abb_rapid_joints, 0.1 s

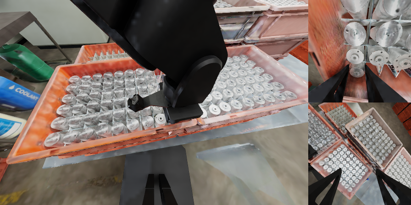R joints -134 55 96 -89 -113 20 86, 532 -253 527, 45 33 -83, 81 -55 22, 84. L joints 121 -1 -112 129 -47 -27 47, 313 -30 200, -10 -1 -100, 98 19 -10, 39. Torso joints 80. Base. Camera 218 25 444, 50 0 -87, 0 -100 0
T_ROB_R: MoveAbsJ [-134.0,55.5,95.5,-89.5,-113.3,19.9,86.2], vmax, fine, tool0;
T_ROB_R: g_MoveTo 83.8;
T_ROB_L: MoveAbsJ [120.7,-1.0,-111.6,128.6,-47.1,-26.9,47.3], vmax, fine, tool0;
T_ROB_L: g_MoveTo 38.7;
Set_torso [80.0];
Set_base [0.0,0.0,0.0];

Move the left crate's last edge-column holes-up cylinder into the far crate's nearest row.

T_ROB_R: g_MoveTo 84.5;
T_ROB_L: MoveAbsJ [120.3,-1.0,-111.6,128.1,-47.1,-26.9,47.5], vmax, fine, tool0;
T_ROB_L: g_MoveTo 38.6;
Set_base [-0.2,-0.1,0.0];
